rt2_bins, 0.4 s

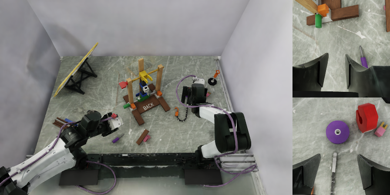R 361 -299 55, 78 -13 -61, -14 -99 3, 82. L 173 143 115, 54 -61 -58, -84 -42 -33, 37. Camera -180 -11 963, 51 -2 -86, -1 -100 1

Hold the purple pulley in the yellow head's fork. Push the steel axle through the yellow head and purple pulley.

0 130 128 121 127 128 127 13 103 136 112 127 180 155 143
